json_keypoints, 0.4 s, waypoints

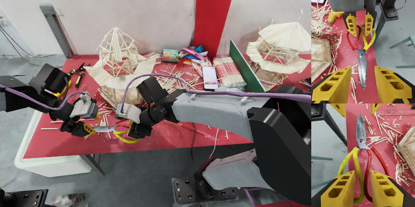R 201 -70 82, 9 63 -77, 99 -13 1, 27. L 208 50 116, -6 -68 -73, -99 12 -2, 45. Camera -83 -118 589, 61 -8 -79, -9 -100 4
{"right": {"points": [190.3, -145.7, 174.3, 177.6, -66.6, 82.0, 224.1, -72.8, 82.2]}, "left": {"points": [215.1, 131.0, 203.8, 175.2, 53.4, 115.3, 240.1, 45.7, 116.9]}}

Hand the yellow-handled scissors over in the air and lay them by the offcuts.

{"right": {"points": [190.2, -145.7, 174.3, 190.9, -68.4, 82.0, 210.8, -71.0, 82.1]}, "left": {"points": [218.3, 124.1, 174.9, 178.2, 46.9, 85.9, 244.3, 41.3, 85.6]}}
